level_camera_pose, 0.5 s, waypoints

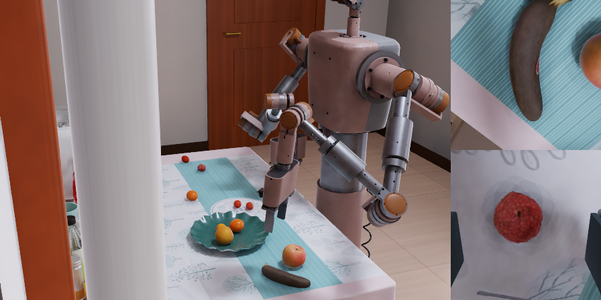R 223 795 1863, 0 100 -1, -84 0 -55, 48. L 134 700 1351, -9 99 5, 47 0 88, 78. Camera 878, 0 35 94, 100 0 0
R556699716500600499416500445048 L534675588491599505547500588078

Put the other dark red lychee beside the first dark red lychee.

R555713720500600500416500445048 L533675588491599505547500588078
